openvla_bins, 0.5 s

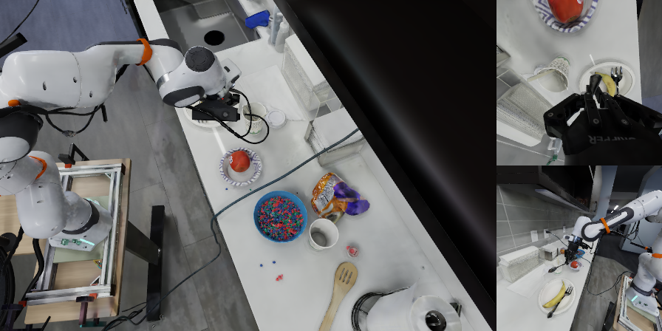R -84 -207 1103, 10 15 98, -99 -7 11, 15. Camera 1067, -1 -44 -90

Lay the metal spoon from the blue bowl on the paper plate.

123 111 169 132 117 84 0
